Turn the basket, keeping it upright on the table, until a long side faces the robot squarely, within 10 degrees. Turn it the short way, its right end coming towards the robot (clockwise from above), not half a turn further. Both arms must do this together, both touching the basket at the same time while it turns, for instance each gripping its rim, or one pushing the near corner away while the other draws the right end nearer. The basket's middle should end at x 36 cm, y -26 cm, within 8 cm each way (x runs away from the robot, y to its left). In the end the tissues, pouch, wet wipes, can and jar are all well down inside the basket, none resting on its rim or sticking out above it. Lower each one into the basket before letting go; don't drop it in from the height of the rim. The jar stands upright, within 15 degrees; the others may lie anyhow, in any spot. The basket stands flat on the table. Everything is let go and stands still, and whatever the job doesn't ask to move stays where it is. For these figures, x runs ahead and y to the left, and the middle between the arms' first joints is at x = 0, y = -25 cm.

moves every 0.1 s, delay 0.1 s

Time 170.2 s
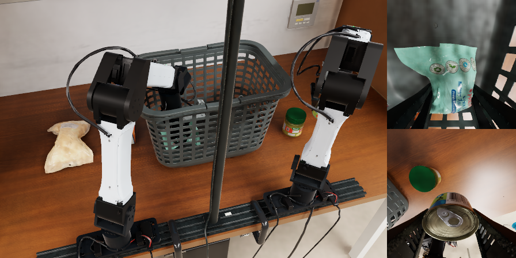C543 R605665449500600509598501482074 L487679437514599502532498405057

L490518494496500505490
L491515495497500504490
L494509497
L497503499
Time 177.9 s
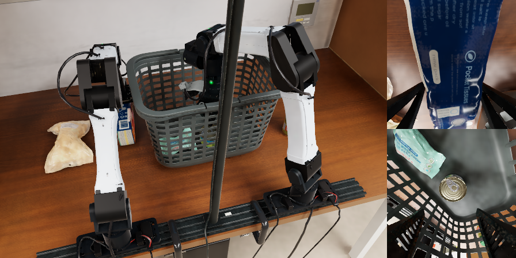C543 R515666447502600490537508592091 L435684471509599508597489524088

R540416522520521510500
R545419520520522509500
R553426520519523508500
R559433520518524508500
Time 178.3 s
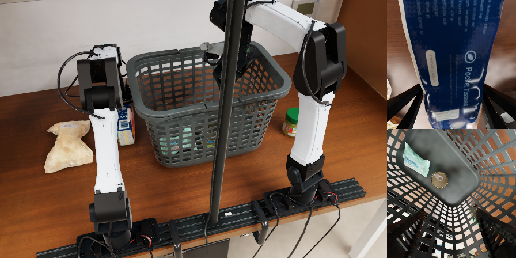C543 R528640455491599508555498583091 L435685471509599508597489524088

R567446519516525507500 L501498501
R572455518514525506500 L500496501
R577469515510525505500 L500496501
R579477514508524504500 L499497501
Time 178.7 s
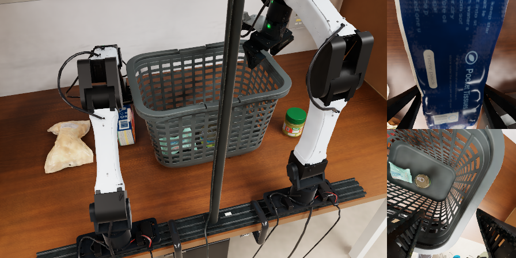C543 R556625464491596525580492559091 L435685471509599509596489525088

R573492510504523504500
R567501508501521504500
R555524506496520504505
R547547505491520504505
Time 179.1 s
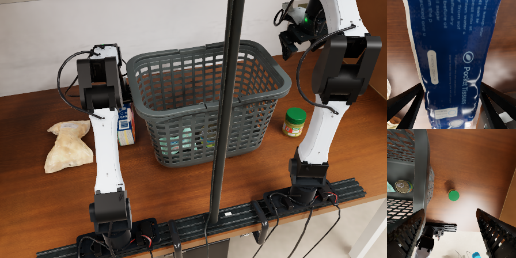C543 R582625468496596529594493534094 L435684472509599510596489525088

R531567500486519504500
R522575496485520504500
R505571489486520502500
R494566485487520501500
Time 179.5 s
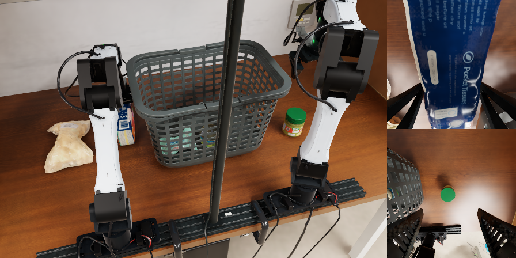C543 R590648469496599516598500520096 L435684472509599510596489525088

R492552486491517499500
R493542491494512499500
R498523494496508498500
R501510495497506498500
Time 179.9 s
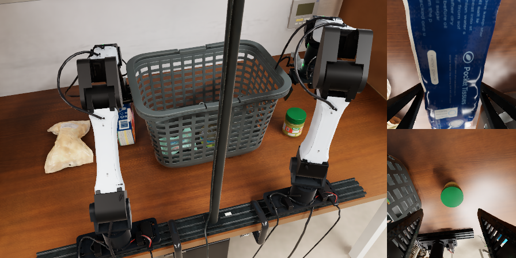C543 R588666465496600508600503507096 L435684472509599510596489525088

R502502498499504498500
R503501499500503498500
R503501499
R502500498
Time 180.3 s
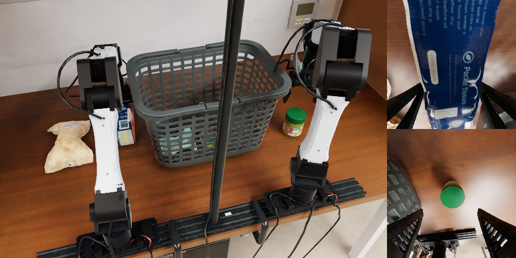C543 R588668464497600506600503504096 L435684472509599510596489525088

R502500498
hold
hold
R500498501
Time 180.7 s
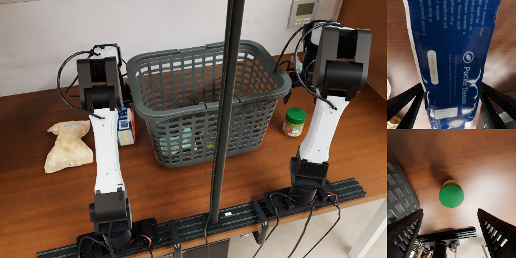C543 R589668464498600505600502502096 L435684472509599510596489525088

R500498501
R500498501
R500498500
R500498501
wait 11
R500509501 L500500500499500500460
R500519502 L499499500499500500460
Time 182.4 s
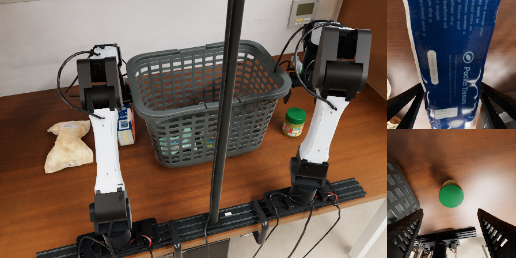C543 R589668464499600507600501502096 L435684472509599510596489525078

R499537498 L497499500500500500460
R498550495496500501500 L497498500500500500460
R498552493494500501500 L498498500500501500460
R497552491493500501500 L499498500500501500460
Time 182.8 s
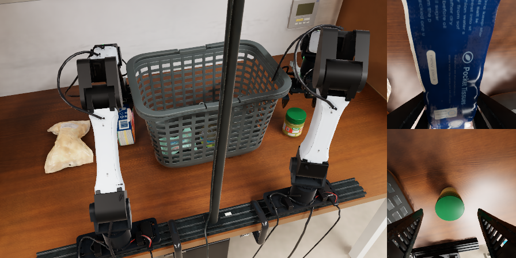C543 R589676467500599513600500502096 L435684472509599510596489525049

R497544491493500501500 L499488500500501500460
R498536490493500501500 L499479500
R498525491493500501500 L494457503503503501490
R498518490494500501500 L490441508506505502490
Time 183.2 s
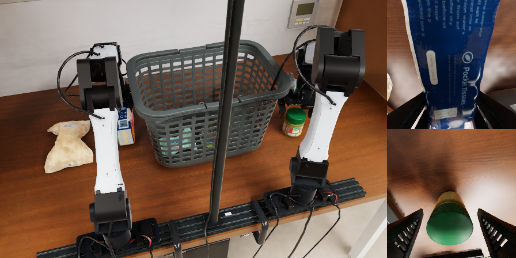C543 R589686468499599511600500502096 L435682470509599507596489525049

R498514491495500501500 L484430508511509505490
R499513491495500501500 L478428507514512508490
R499513491495500501500 L478436500513513509490
R498512492495500501500 L481435500513512509490
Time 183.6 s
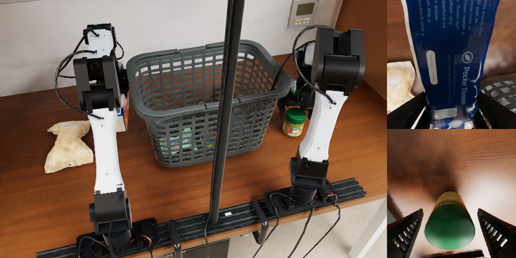C543 R589688467499599510600501502096 L431665470506599511599492515049

R499511493495500501500 L487447501511509507490
R499507496 L492463502509506505490
R499503497 L494476501506503503490
R500501498 L495482500504501502490
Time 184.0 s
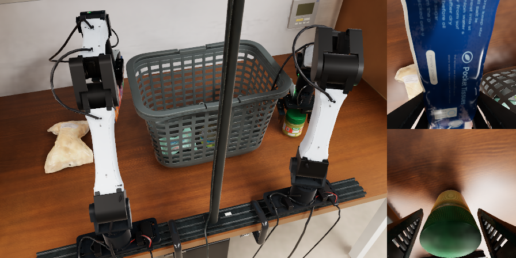C543 R589691465499600507600501502096 L429656471502598517600497507049

L495483500504501501490
L496483500504501501490
L496483500504500501490
L498484501504500501490
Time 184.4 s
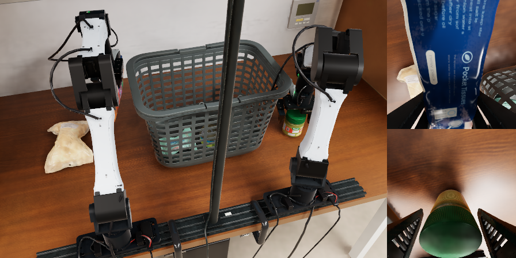C543 R589691465499600507600501502096 L428655470502598518600497506049

L499489501503500500490
L500496500
hold
L500503500
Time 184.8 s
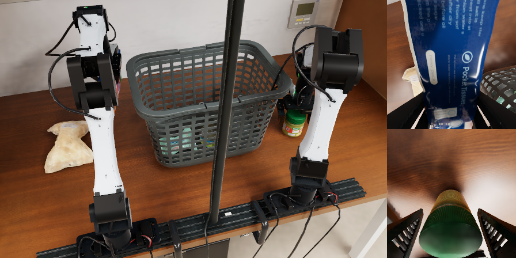C543 R589691465499600506600501502096 L428651471501598522600498506049

L501503500
L501503501
L500504501
L500504501
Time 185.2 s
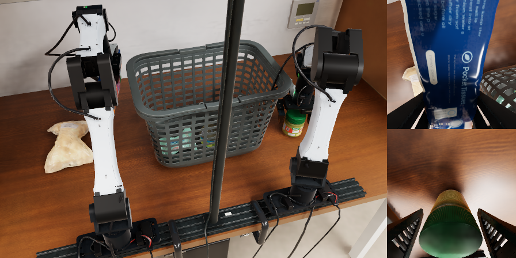C543 R589691465499600506600501502096 L428650470501598521600498506049

L500504501
L500503500
L500503500
L500503500
L500503500
L500503500
L500503500
L500503500
L500503500
R500500500501500500460 L499491498501503502490
R500499500501500500460 L498480497504506504490
R499499499500500500460 L500456493508512509490
R500499499500500500460 L503433488512516512490
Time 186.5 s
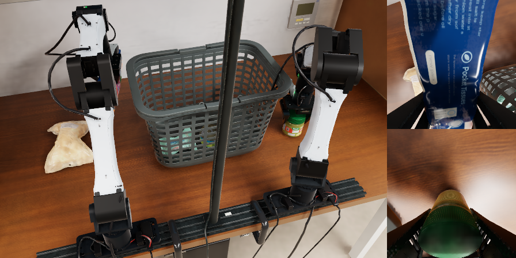C543 R589691465499600506600501502067 L428650470500598522600499502049

R500490500500500500460 L511411483517521517490
R500480500500500500460 L518399482521524519490
R500459504503500500490 L533403480520526520490
R502439515508500499490 L543414479517527520490
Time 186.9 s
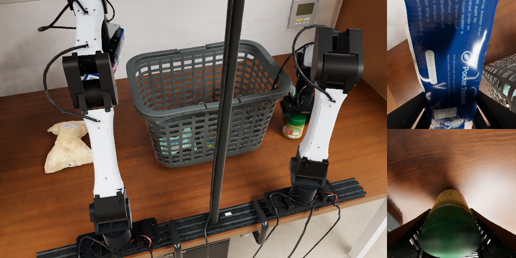C543 R588689460497600498600503502067 L431623466491591540597517483049

R503422524515500498490 L552432479514526519490
R503417525518499498490 L556444480512525518490
R501427519516499498490 L563456480511523516490
R500438516514499499490 L567464481510522515490
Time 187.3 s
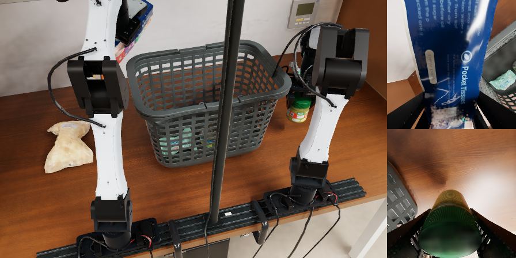C543 R588670464498600505600501503067 L448606461490584553586534462049

R500458512511499500490 L570476481507521513490
R499473510510499500490 L569486483505520512490
R499481508508499500490 L566501487502519511490
R498482506507499500490 L564510489500518510490
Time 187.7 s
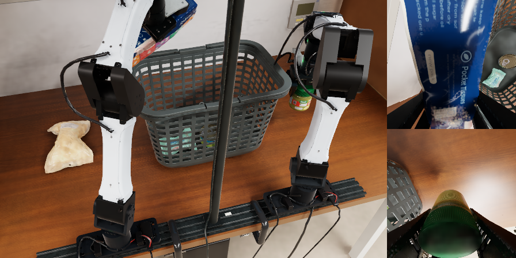C543 R589662466499600510600501503067 L477599457497579561566547442049

R498482506507499500490 L556532492494516509490
R499482506507499500490 L549549496489515509490
R499484506506500500490 L538571498484513509490
R499489505504500501490 L533582499481513508490
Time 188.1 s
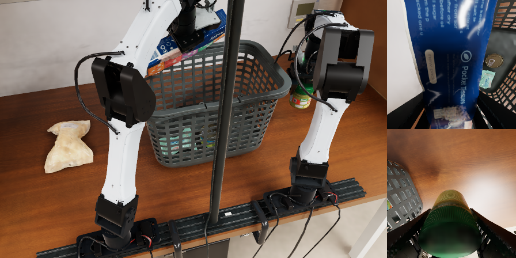C543 R589659467499599513600500504067 L492607456501583556553547430049

R499496502 L527591497479512507490
L525592496479513505490
L519593501480512504490
L514594505481512504490
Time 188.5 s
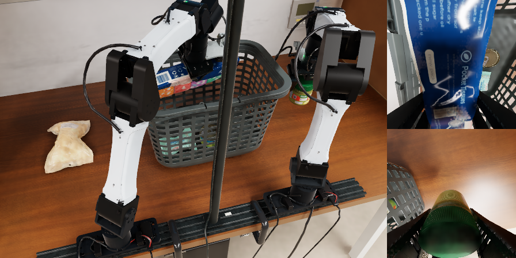C543 R588657468498599515600501504067 L499634458500592540543536417049

L508589508484511503490
L502582508486509502490
L498565504489506501490
L498553500492504501490
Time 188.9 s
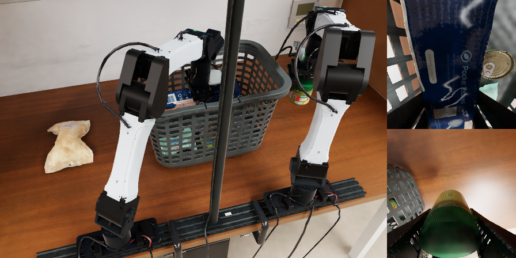C543 R588657468498599515600501504067 L502660463500596528534526410049

L501541496494503500490
L502535495495503500490
L501526494495502501490
L500520494495501501490
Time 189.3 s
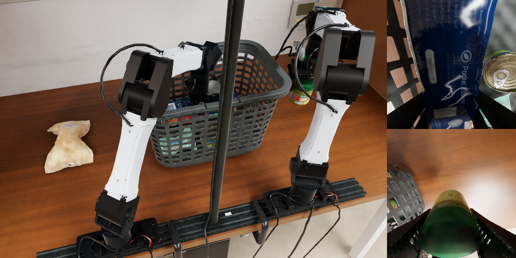C543 R588657468498599515600501504067 L502670465501597525532524408049

L500516494496501500490
L500515494496501500490
L500515494496501500490
L500513494496501500490
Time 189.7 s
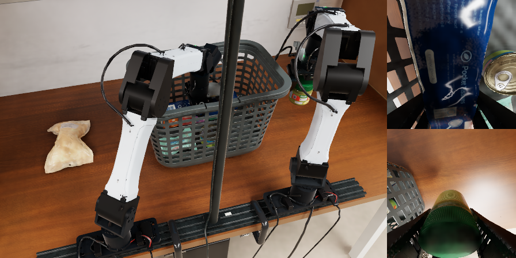C543 R588657468498599515600501504067 L502671464501597525531523408049

L500512495497500501490
L500509497
L500505498
hold
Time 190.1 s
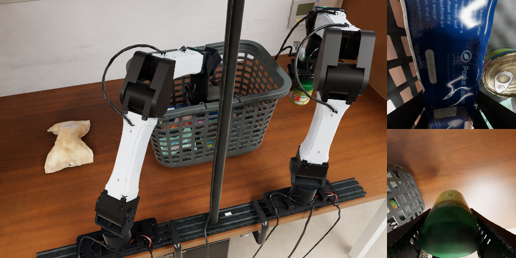C543 R588657468498599515600501504067 L502674463501598522531521407049

hold
hold
hold
L501499500500500500518
L501499500500500500518
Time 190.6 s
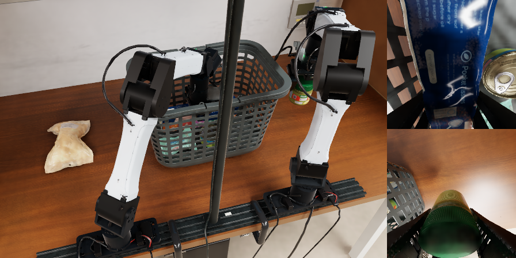C543 R588657468498599515600501504067 L502674463501598522531521407050

R499489501502500500490 L501498500500500500516
R498477501504499500490
R496455502508499499490 L501488499
R493439502512498500490 L501477498
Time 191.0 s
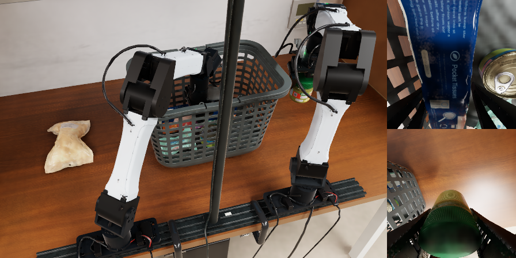C543 R588653467498599516600501504067 L502674463501598522531520407066

R487424502517497500490 L500455498
R480418500519496500490 L501437499503499498500
R467424495518495501490 L490426499506494495500
R458433492517495502490 L477421498507488493500
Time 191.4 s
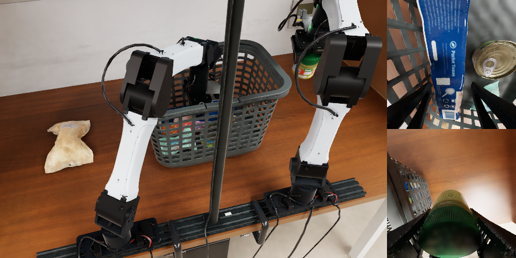C543 R584628468498595531600499507067 L500665461498599517530517406066

R445452487512495504490 L462418494508482491500
R437467484508495505490 L451415495510477489500
R434490480502496504490 L445419492511474489500
R436506479498498503490 L444423488511473489500
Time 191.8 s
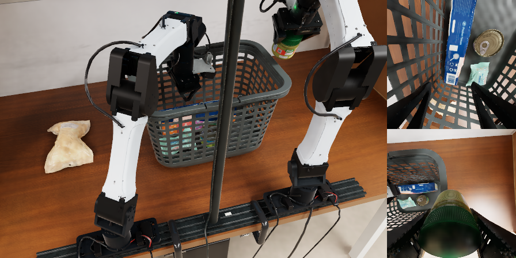C543 R563611464489590542598502521067 L487645457499598519547517413066

R448531479491500499490 L442431485510473489500
R459551480486502495490 L440436483510473489500
R474571485483503491490 L438445482509472490500
R483580488482503489490 L438450481509472491500
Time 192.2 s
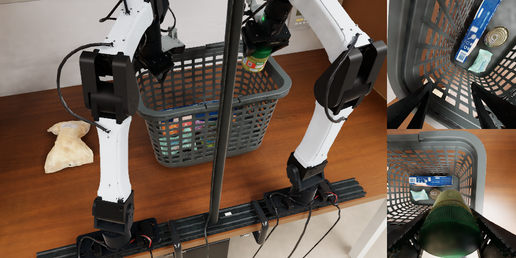C543 R543620455485593532596506529067 L466627452500597526571518432066

R496584487483503488490 L437463481507472491510
R502584485484502488490 L434473480506471492510
R503584487485501489490 L435491483503470493511
R501583491487501491490 L438506483500470493507
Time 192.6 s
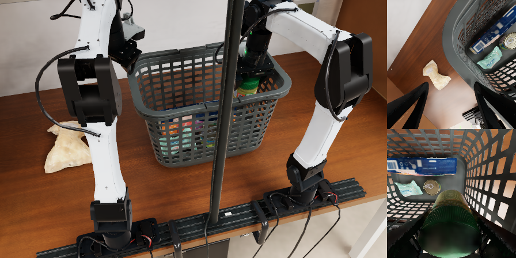C543 R539646451493598516596502528067 L442619446498595530590515459077

R495579499490500494490 L442527487496470494510
R490574503492500497490 L444540491495470494508
R492562500494500498490 L448549492494470495510
R497552494494500498490 L450556493492471495507
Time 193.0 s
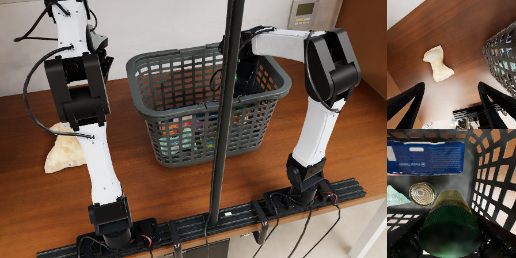C543 R536669454496599511596501528067 L422629441493596525599509490090

R501541490495500497490 L453564493491471495505
R502535490495500497490 L453570492490472495500
R503526489496500497490 L458567490491474496500
R504520488496500497490 L462562490492476498500
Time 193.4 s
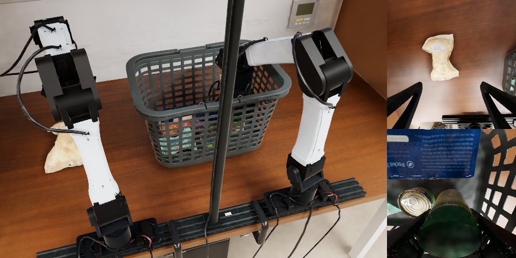C543 R535679455495599509596502528067 L407650440494598517598503518096

R504515489496500497490 L474551491494483499500
R503513490496500497490 L483543492495488500500
R503513490496500498490 L491526493497493500500
R503513490496500498490 L494513493497495501500
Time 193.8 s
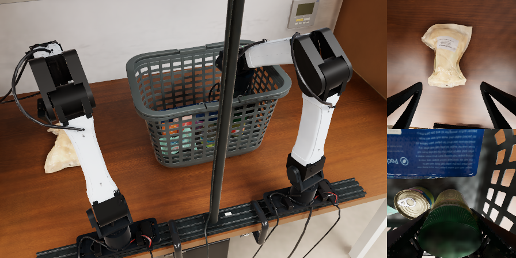C543 R535680454496600508596502528067 L399667439494599511594502534096

R503511492497500498490 L495505494498497501500
R501507495 L495504495498497501500
R500503498 L495503495498497501500
L495504495498497501500
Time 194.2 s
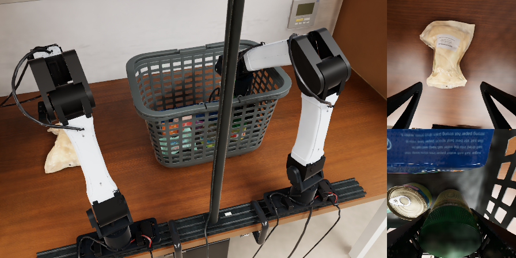C543 R536683452497600506596501529067 L399667438494599510594502535096

L496504495
L498503496
L499502498
hold
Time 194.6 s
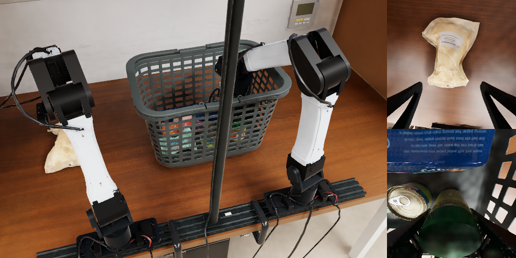C543 R536683452497600506596501528067 L398668437493599509593504537096

hold
hold
hold
R501500500500500500518 L497510503
R500500500500500500518 L494519506500501500500
